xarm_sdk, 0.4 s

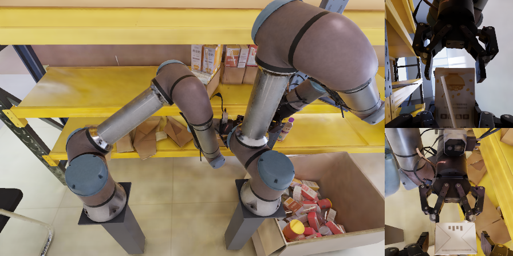R 271 -354 39, 23 35 -91, 97 -17 18, 75. L 279 -342 -7, -18 -98 6, -98 17 -13, 51. Camera -334 -3 660, 68 -4 -73, -4 -100 2
right.set_servo_cartesian([270.7, -353.8, 38.8, 169.0, -22.5, 84.2])
right.set_gripper_position(731)
left.set_servo_cartesian([278.8, -341.9, -6.5, -64.9, -81.4, 144.6])
left.set_gripper_position(494)

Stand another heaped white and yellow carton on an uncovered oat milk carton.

right.set_servo_cartesian([268.6, -365.7, 97.9, 168.9, -22.5, 84.2])
right.set_gripper_position(737)
left.set_servo_cartesian([280.3, -328.7, -4.5, -64.1, -81.1, 143.8])
left.set_gripper_position(290)
